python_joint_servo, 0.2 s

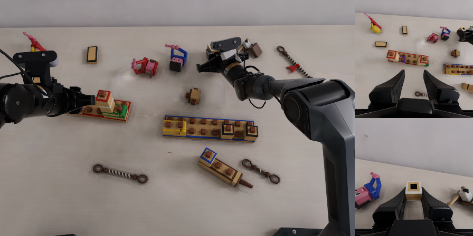R joints 8 141 -83 -3 -31 2, 592 -124 31, 88 29 -37, 31 -95 -1, 31. L joints -11 78 -48 -4 34 -4, 326 241 178, 54 -11 -84, -7 -99 8, 46. Camera -4 8 698, 47 -1 -88, -2 -100 0
right.servo_j([0.140, 2.461, -1.444, -0.051, -0.544, 0.038])
right.gripper.move(0.031)
left.servo_j([-0.186, 1.369, -0.842, -0.074, 0.585, -0.077])
left.gripper.move(0.046)

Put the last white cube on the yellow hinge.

right.servo_j([0.128, 2.383, -1.450, -0.059, -0.362, 0.226])
right.gripper.move(0.000)
left.servo_j([-0.181, 1.357, -0.851, -0.083, 0.580, -0.067])
left.gripper.move(0.047)
